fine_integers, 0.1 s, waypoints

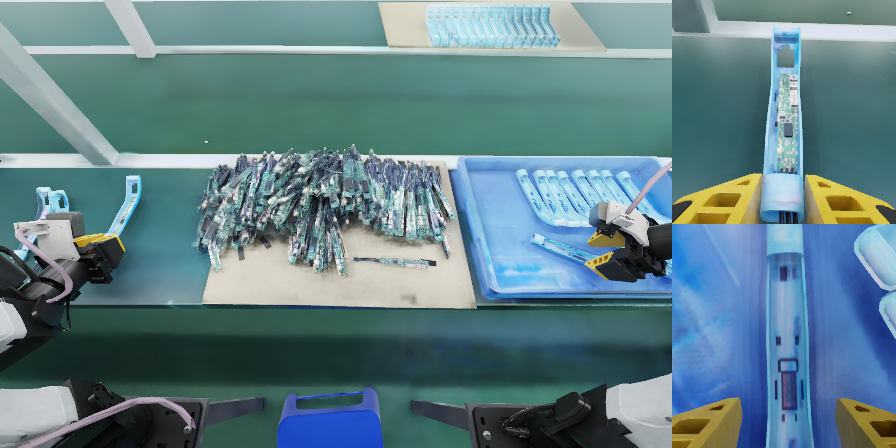R 289 -489 37, 18 38 -91, 88 -47 -2, 46. L 303 451 47, 89 0 -45, 1 -100 2, 20. Camera 57 -1 559, 49 1 -87, 2 -100 -1
28938,-48925,3687,-24477,-14641,-5199,4610,30257,45067,4682,26652,258,16376,2031

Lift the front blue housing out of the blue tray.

28946,-48957,3458,-24444,-14844,-5242,4624,30281,45045,4716,26641,228,16406,860
